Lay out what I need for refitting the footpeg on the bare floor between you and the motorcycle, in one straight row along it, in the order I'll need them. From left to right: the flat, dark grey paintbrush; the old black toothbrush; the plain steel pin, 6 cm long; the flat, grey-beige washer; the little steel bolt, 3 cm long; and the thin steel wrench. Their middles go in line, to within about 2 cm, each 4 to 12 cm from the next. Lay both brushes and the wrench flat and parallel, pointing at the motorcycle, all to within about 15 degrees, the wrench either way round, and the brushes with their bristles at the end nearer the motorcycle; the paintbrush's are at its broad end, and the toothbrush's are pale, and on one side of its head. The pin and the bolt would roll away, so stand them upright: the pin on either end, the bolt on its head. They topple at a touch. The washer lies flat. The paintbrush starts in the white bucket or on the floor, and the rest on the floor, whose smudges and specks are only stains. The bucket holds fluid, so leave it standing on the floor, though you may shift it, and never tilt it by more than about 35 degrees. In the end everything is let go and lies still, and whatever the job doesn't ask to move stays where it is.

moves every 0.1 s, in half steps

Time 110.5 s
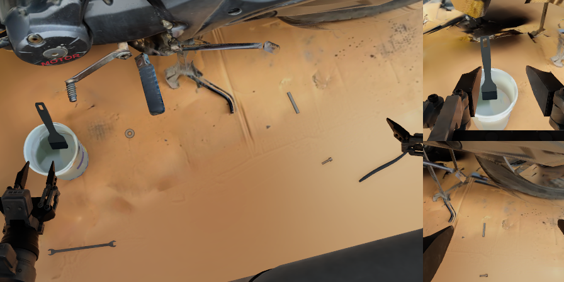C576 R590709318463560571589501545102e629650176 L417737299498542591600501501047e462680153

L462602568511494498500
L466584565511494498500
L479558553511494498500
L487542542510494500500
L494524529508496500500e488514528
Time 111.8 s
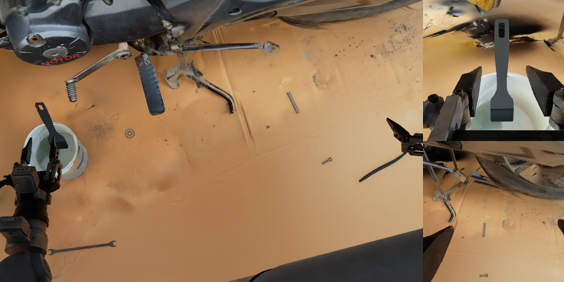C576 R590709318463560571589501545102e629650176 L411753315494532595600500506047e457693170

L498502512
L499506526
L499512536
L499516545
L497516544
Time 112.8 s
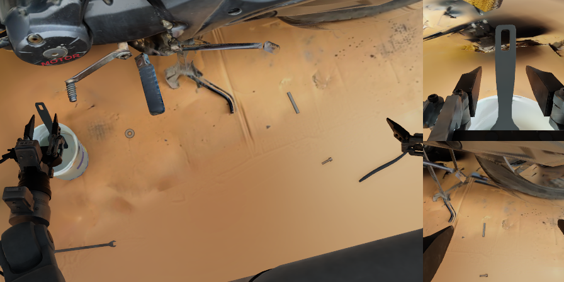C576 R590709318463560571589501545102e629650176 L409757329494532595600500506047e453697182

L501504506
L500504500500500500460
L500502500500500500460
L502502500500500500464
L502500500500500500481
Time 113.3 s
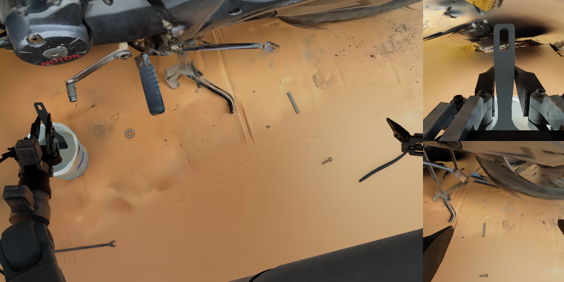C576 R590709318463560571589501545102e629650176 L409757329494532595600500507020e452697182

L502500500500500500481e493496496
L502500500500500500481
hold
hold
hold
L503498496502502502490
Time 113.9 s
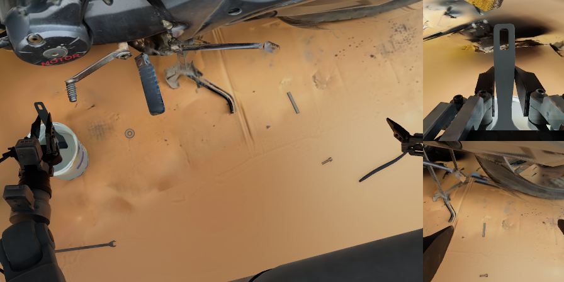C576 R590709318463560571589501545102e629650176 L409757329494531595600500506020e452696182

L507496493
L513492488505508507490
L518484483506514509490
L522478474507522514490
L529474469510526519490
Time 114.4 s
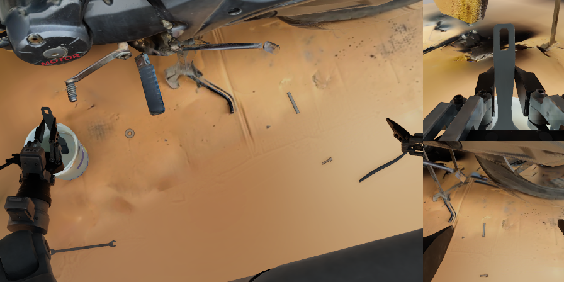C576 R590709318463560571589501545102e629650176 L415753325503525597599509494020e449694178

L533468468510530520490
L538468465510532519490
L536462466510532519490
L536464466508532520490
L537460469506534520490
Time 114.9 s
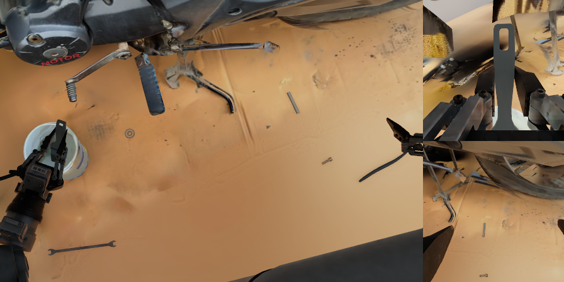C576 R590709318463560571589501545102e629650176 L425744317528519594591527468020e440688173

L537458471506534520490
L536458475504532519490
L537460477502532521490
L537456479502532521490e473476492
L535454481502530521490e475478493
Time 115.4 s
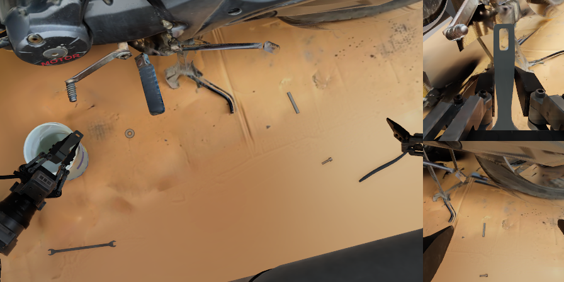C576 R590709318463560571589501545102e629650176 L436735310550525583571542444020e431680170

L533458480500526520490
L533460476498526522490
L539466469496528522490
L539470467496528522490
L543480458491526525490e477464483
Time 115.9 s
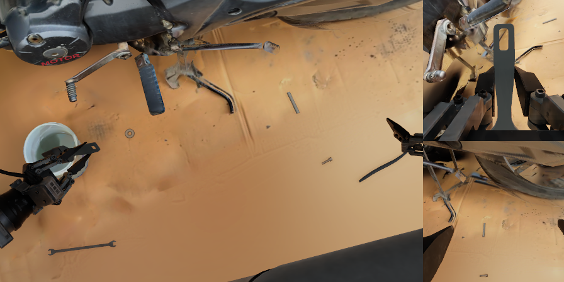C576 R590709318463560571589501545102e629650176 L445728302562539568547551428020e422671168

L547486449485524525490e480460478
L552500437480528529490
L553516431477534532490
L551534429475538532490
L551546429475542530490
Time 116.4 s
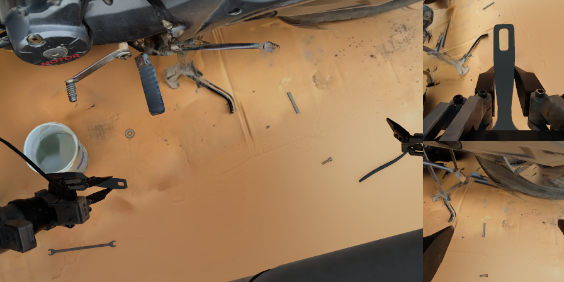C576 R590709318463560571589501545102e629650176 L457734284563567539510542410020e414662167

L549558432477546530490
L546562438481548531490
L545568442485550534490
L544570446487552534490
L542572456492554531490
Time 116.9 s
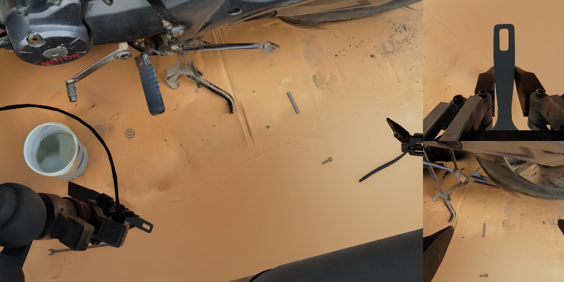C576 R590709318463560571589501545102e629650176 L465753267546589501459522411020e408664181

L542576464498556530490e506548569
L539582469502560529490e511546568
L537586469502564529490
L535592477507562526490
L535596481510562522490e526542552
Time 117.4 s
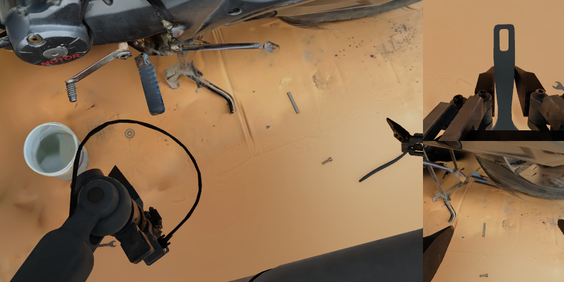C576 R590709318463560571589501545102e629650176 L472775260516598488415508448020e414678195

L526600481509554518490e517530548
L520602484509546516490
L513590484504530509490
L511574484501518504490
L499554496501508504490e500504531
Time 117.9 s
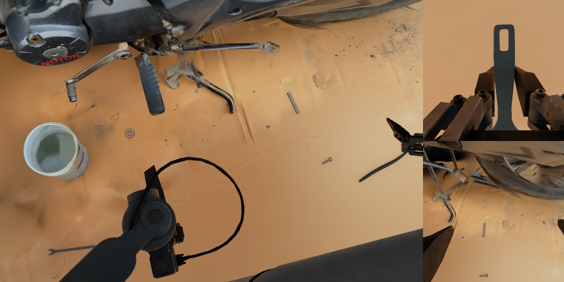C576 R590709318463560571589501545102e629650176 L476797257503600491403501475020e419684202

L501540496500504502490e493498533
L495528503
L494522501
L500514500
L500508502e490494518
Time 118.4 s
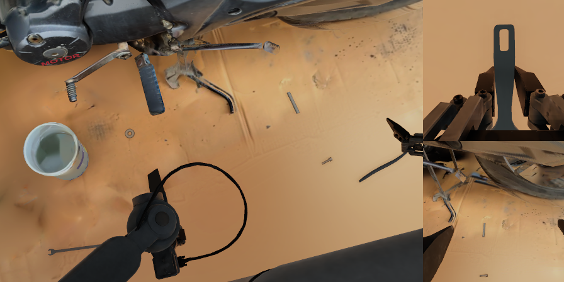C576 R590709318463560571589501545102e629650176 L476803257502600491403500477020e419685206

L500504502e490492516
L495502503
L496500501
L496500501
L496500501
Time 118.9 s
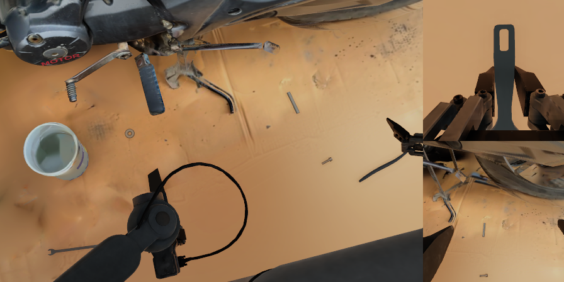C576 R590709318463560571589501545102e629650176 L476803257502600491403500477020e418684208

hold
hold
hold
L500500500500502500516
L500500500500502500516
L500492502500500500514
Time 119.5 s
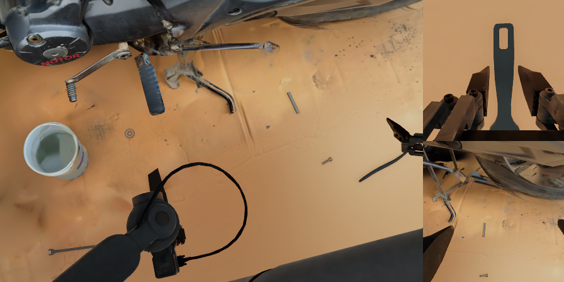C576 R590709318463560571589501545102e629650176 L476803257502600491403500477032e417684208

L500486500500500500505
L498470510e481484512
L494456517502502500500e474478517
L481444553510508502500
L474440574514510503500
